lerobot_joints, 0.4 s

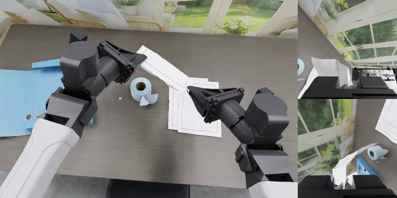R joints 3 77 65 -9 -25 92, 401 -88 299, 82 47 -32, -37 1 -93, 7. L joints -12 92 87 -12 11 -67, 469 47 328, 87 -39 -29, 11 -41 91, 7. Camera 151 3 749, 43 4 -90, 9 -100 0
{"right_j1.pos": 3.3, "right_j2.pos": 76.6, "right_j3.pos": 64.6, "right_j4.pos": -8.8, "right_j5.pos": -24.6, "right_j6.pos": 91.7, "right_grip.pos": 10, "left_j1.pos": -12.0, "left_j2.pos": 92.1, "left_j3.pos": 87.5, "left_j4.pos": -12.5, "left_j5.pos": 11.5, "left_j6.pos": -67.4, "left_grip.pos": 10}

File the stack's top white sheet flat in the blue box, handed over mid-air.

{"right_j1.pos": 2.8, "right_j2.pos": 75.8, "right_j3.pos": 64.3, "right_j4.pos": -9.6, "right_j5.pos": -25.1, "right_j6.pos": 91.5, "right_grip.pos": 33, "left_j1.pos": -12.0, "left_j2.pos": 92.1, "left_j3.pos": 87.5, "left_j4.pos": -12.5, "left_j5.pos": 11.5, "left_j6.pos": -67.4, "left_grip.pos": 0}
